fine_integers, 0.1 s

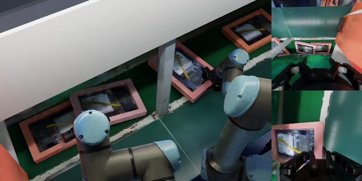R 465 -383 81, 30 5 -95, -93 -18 -31, 36. L 370 273 439, 50 -2 -87, 3 100 -1, 88. Camera -82 351 1275, 48 -29 -83, -51 -86 0
46538,-38321,8076,-22227,18430,-2948,3568,37046,27325,43870,297,26180,-271,8758

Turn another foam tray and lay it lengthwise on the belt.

47808,-45204,10362,-22893,17717,-2710,47,37047,27325,43873,296,26179,-271,8760
